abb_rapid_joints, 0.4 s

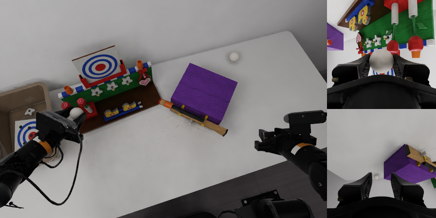R joints -12 42 -30 0 45 0, 200 -341 199, 58 -14 -80, 21 98 -2, 38. L joints 6 104 -51 75 -43 -46, 436 180 167, 67 -60 -44, 68 74 2, 39. Camera 130 -7 767, 37 -11 -92, -30 -96 0
T_ROB_R: MoveAbsJ [-12.2,41.7,-29.9,-0.4,44.9,-0.1], vmax, fine, tool0;
T_ROB_R: g_MoveTo 37.8;
T_ROB_L: MoveAbsJ [5.6,103.9,-51.0,75.2,-42.8,-46.3], vmax, fine, tool0;
T_ROB_L: g_MoveTo 39.5;

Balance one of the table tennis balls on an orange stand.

T_ROB_R: g_MoveTo 38.1;
T_ROB_L: MoveAbsJ [8.1,114.2,-70.3,71.0,-47.4,-50.8], vmax, fine, tool0;
T_ROB_L: g_MoveTo 35.0;
